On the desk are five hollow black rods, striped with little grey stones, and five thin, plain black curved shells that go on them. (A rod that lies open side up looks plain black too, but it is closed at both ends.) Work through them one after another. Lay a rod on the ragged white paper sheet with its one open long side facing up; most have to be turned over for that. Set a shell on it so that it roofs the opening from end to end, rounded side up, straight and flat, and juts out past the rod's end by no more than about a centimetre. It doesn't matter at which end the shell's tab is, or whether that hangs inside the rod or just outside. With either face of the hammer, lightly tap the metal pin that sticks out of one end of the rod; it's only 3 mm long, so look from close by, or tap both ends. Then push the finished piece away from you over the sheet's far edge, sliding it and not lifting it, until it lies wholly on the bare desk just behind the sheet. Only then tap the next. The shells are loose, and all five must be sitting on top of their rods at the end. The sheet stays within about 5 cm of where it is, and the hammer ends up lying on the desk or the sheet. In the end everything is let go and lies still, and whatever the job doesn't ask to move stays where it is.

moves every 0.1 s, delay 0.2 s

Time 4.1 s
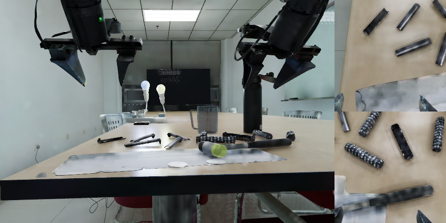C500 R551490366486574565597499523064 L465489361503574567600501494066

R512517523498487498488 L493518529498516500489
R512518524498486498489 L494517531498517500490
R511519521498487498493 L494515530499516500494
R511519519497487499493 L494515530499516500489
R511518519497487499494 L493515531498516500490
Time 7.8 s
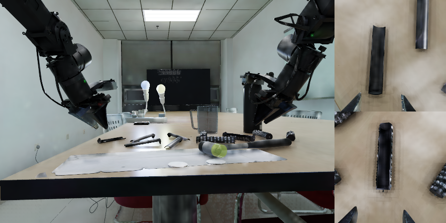C500 R559511393467581549583500556041 L454513396534582545582497443036

R490508519
R495504512
R496507507499501499500
R497508506
R497510506
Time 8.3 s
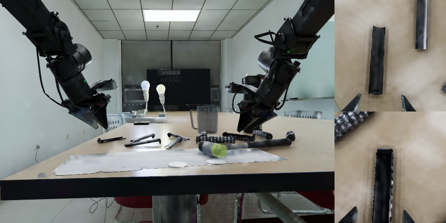C500 R554516401467581548582500557041 L454513396534582545582497443036

R498508505
R498505506
R499504505
R499505503
R500506502
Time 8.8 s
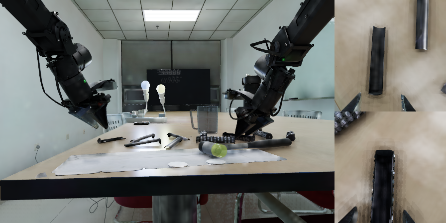C500 R553520402467582547582500557041 L454512396534582546582497443036

R500505502
R500503502
hold
hold
hold
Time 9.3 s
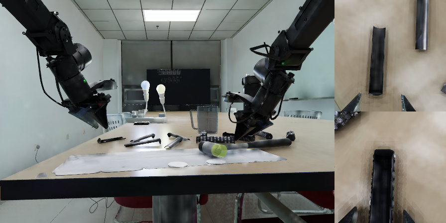C500 R553522403467582548582500557041 L454512396534582546582497443036

hold
hold
hold
hold
hold
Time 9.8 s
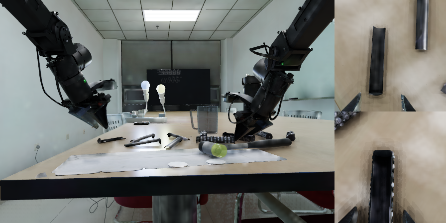C500 R553522403468582548583499556041 L454512396534582546582497443036

R500499500500500500460
R500499500500500500460
R500499500500500500474
R500499500500500500481
R500500500500500500481
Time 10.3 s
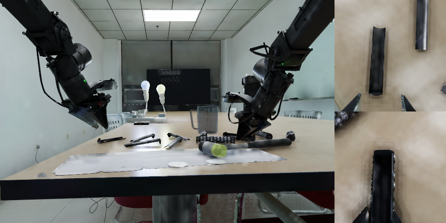C500 R553522403468582548583499556020 L454512396534582546582497443035

R500500500500500500481
R500490499 L501503503
R499481499 L501506507
R491472493500501500490 L502513511
R482466488501502500490 L503521511499501501500
R485476491 L502516506
R481490487500503501490 L501513504
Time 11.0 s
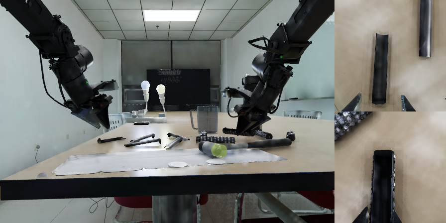C500 R550514401469582549584499555020 L454515400534582546582498443035

R477499480498505500490 L500513504
R474495480500506500490 L500517503
R467491482502504501490 L500515501
R469492482502505501490 L500512500
R472495482502506501490 L499512499
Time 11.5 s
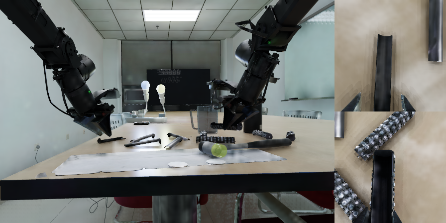C500 R537512392471583548586500551020 L455519402534581547582498443035

R482495490502504501490 L499511498
R482494490502504501490 L499509498
R477495485501505500490 L500507498
R472495481501506500490 L500507498
R478495488501503501490 L499507498
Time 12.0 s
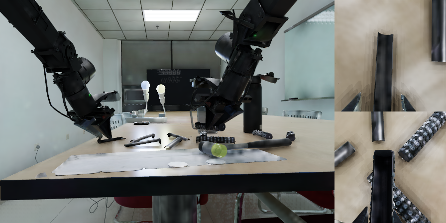C500 R526512384475583550589499545020 L455520402534581547582498443035

R482495489502504501490 L499507498
R479496486502506501490 L499507498
R472495482502506501490 L499507498
R477495487501503501490 L499507498
R482495489501504501490 L500506498
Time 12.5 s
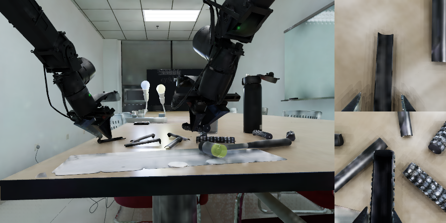C500 R512512376477582552591500541020 L455520402534581547582498443035

R479496486501506500490 L500503499
R473496481501507500490
R479497485500503501490
R484497487500505500490
R481497486501506500490
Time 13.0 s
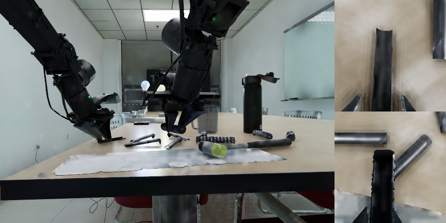C500 R499512367478582553593501538020 L454522401534582546582498443035

R472497481501506500490
R479498486500503500490
R484500488500505500490
R480500486500506499490
R474500482501507499490
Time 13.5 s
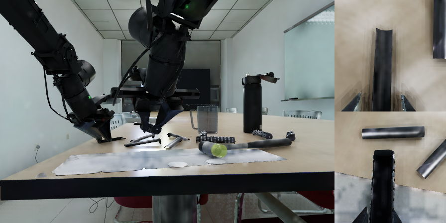C500 R490511361481582554595501532020 L454522401534582546582498443035

R481501485500504500490
R484501488500505499490
R480499487500506499490
R474500481501506499490
R482501484500504499490
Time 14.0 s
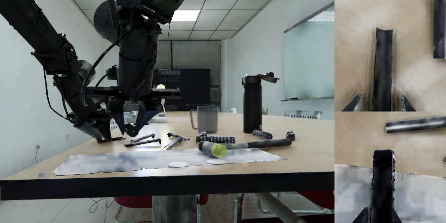C500 R479511354484582555597501526020 L454522401534582546582498443035

R488505489500504499490
R488507492501505499490
R488508492501505499490
R490505491501503499490
R496507497
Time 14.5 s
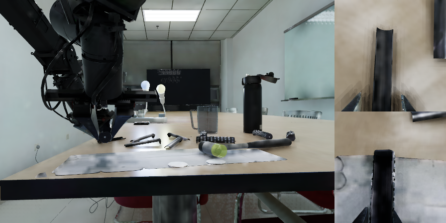C500 R468514346487582556598501521020 L454522401534582546582498443035

R501509503502503499490
R501510503
R501509502
R500508501
R500506501
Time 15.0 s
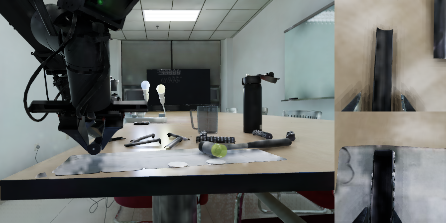C500 R467518345488582556598501519020 L454522401534582546582498443035

R501506502
R502506502
R502506503
R502504503
R502501503
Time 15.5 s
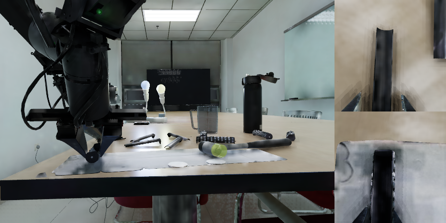C500 R466521345488582556598502519020 L454522401534582546582498443035

R503500503
R503500502
R503500502
R502500503
R502499503
R502499503
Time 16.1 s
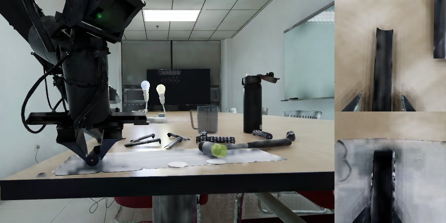C500 R466521345488582556598501519020 L454522401534582546582498443035

R502499503
R502499503
R502499503
R502499503
R502499502
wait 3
R500500501500500499517 L500500500500500500464
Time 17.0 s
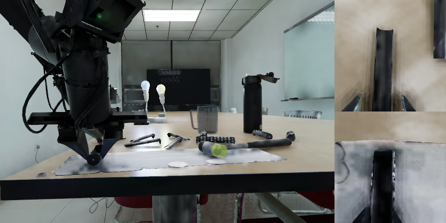C500 R467521345489582557598501519020 L454522401534582546582498443035

R500500501500500499517 L500500500500500500464
R501500500500500499514 L500500500500500500478
R502501499 L500500500500500500484
L500500500500500500484
L500500500500500500484
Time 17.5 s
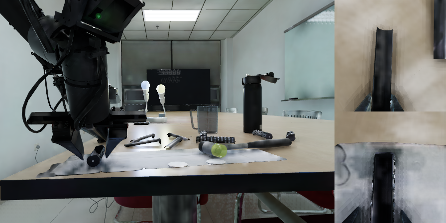C500 R466521346489581557598500518036 L454522402534582546582498443017

hold
R501492499 L500491500
R502482500 L500482500
R505472502499500505500 L504472496499499496490
R510465505499500509500 L507464493499497492490
R515471508497500516500 L514468488498495486490
R519481511497500520500 L519477485496494481490
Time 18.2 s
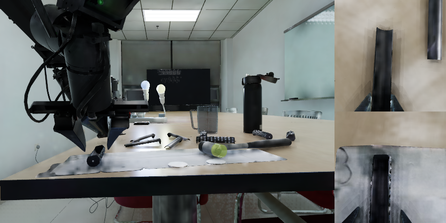C500 R468513345486581556598504518036 L455515401536582545582495444017

R520486512496499522500 L521486483495494479490
R518484513497499524500 L522486483495493478490
R515482511498498525500 L522483485496492478490
R516483512498498525500 L523482485496492477490
R516483512498498525505 L522482485496493477490
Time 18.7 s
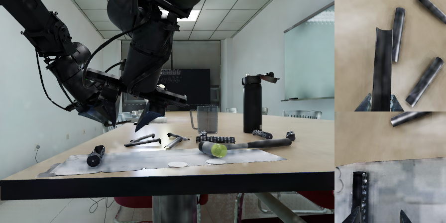C500 R481507351463576553593535514036 L463509392553573544583467455017

R517482512498499525505 L521482485497493477490
R517481511498498525500 L521481486497493478490
R518481511498498525500 L522481486497493478490
R518480511498498525500 L522481485496493477490
R518480511498498525500 L521481485496493477490
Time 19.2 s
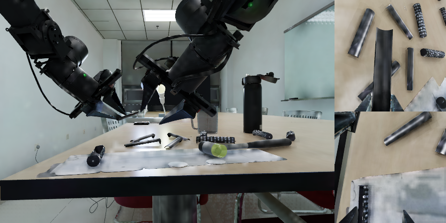C500 R494503357440561551575566509040 L472504384568557546572438469017

R518479511498498525500 L520481486497493477490
R518480510498498525500 L520480486497492477490
R519480510499498525500 L520480485497492477490
R520481510498498524500 L520479485497493477490
R520482509498497524500 L518480487497492478490
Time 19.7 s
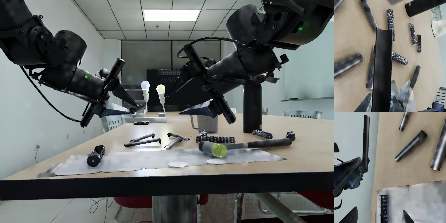C500 R505497364423537551546589504040 L482500376578536551550415484017

R520482509498497524500 L518480487497492478490
R520483508499497524500 L517480486497492478490
R519482509499498523500 L517480486497492477490
R505484510499497521500 L516480486496492478490
R491486511499497520500 L516481486496492478490
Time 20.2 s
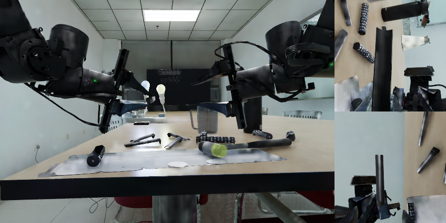C500 R516491370415510552511599499040 L491494368580515559522403495017

R481489509500497516500 L510488491497493484490
R480490506501498511500 L504491496499495489490
R482492505501499508500 L500494498500497493490
R486495505501499506500 L500496499500498495490
R489497503501499505500 L501496498500498497490
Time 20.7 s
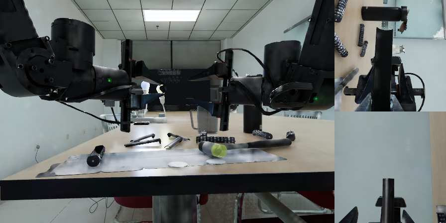C500 R511489374414493550490599497040 L496490364576502564502400501017

R493496501501499503500 L500497498
R493496501502499503500 L499497499
R493497502502499503500 L498496500
R492498501501499503500 L499496500
R492497501501499503500 L499496500
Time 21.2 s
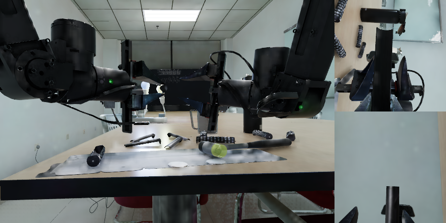C500 R507489377415487551483599497040 L497490364575501566500400502017

R492496501502499502500 L499496500
R495497500 L499496500
R498497499 L499496500
R499498499 L499496499
R499498499 L499498499
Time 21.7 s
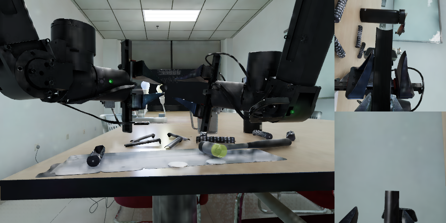C500 R504488378415485551481598497040 L497490364575501566500400502017

R499499499
R499499498
R499499498
R499499498
R499499498
R499499498
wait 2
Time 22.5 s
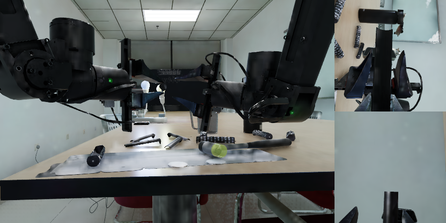C500 R504488378415484550481598498040 L496489363575500566499400501017

hold
hold
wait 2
R496501499
R491501498
R487501497499500500495
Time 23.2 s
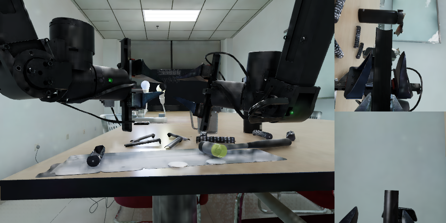C500 R504488377415484550481598498040 L496489363575500566499400501017

R488501498499501500495
R490502499
R492502500
R494502501
R494502501
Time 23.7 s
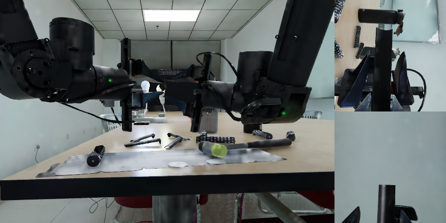C500 R498488375414484549480598497036 L496489363575500566499400501017

R494502501
R493501501
R495501501
R498501502
R501501503
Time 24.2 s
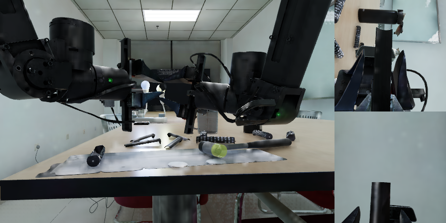C500 R494489374414485549481598497036 L496489363575500566499400501017

R501500503
R501500503
R501500503
R501500502
R501500502
R501500502
R501500503
R501500502
R501500502
R501500502
R501500502
R501500502500501500465
R501500502500500500465
R501500502500500500479
R501501501500500500484
